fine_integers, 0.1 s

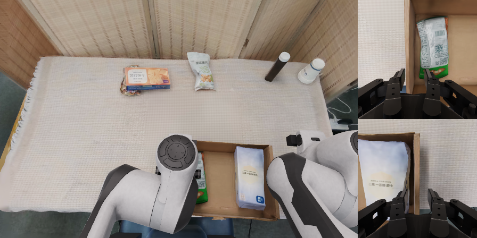R 331 -360 173, 0 0 -100, -4 -100 0, 34. L 314 -16 169, -1 -1 -100, -6 -100 2, 34. Camera 232 -15 858, 38 0 -93, 2 -100 1
33109,-35988,17297,31388,-676,-42,3420,31353,-1606,16870,31254,-902,-135,3399

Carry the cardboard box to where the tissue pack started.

33075,-35983,17286,31381,-690,-68,3435,31317,-927,16767,31455,-641,-8,3369
